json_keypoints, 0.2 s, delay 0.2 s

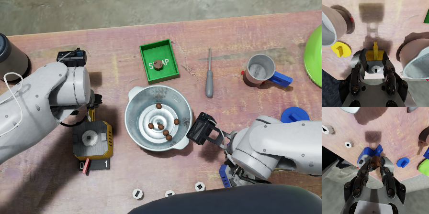R 282 -161 139, 10 3 -99, 78 -62 6, 27. L 440 201 94, 9 0 -100, -3 -100 0, 40. Camera 194 27 1082, 22 -2 -98, -9 -100 0
{"right": {"points": [269.9, -163.8, 258.0, 263.1, -145.9, 137.2, 300.3, -175.2, 140.1]}, "left": {"points": [429.3, 201.6, 213.4, 439.3, 170.9, 93.9, 440.8, 231.3, 93.8]}}

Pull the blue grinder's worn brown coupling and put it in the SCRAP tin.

{"right": {"points": [317.5, -137.0, 262.3, 332.7, -121.5, 143.8, 347.0, -135.4, 145.5]}, "left": {"points": [430.6, 201.6, 215.3, 441.1, 170.1, 96.0, 442.8, 231.6, 95.8]}}
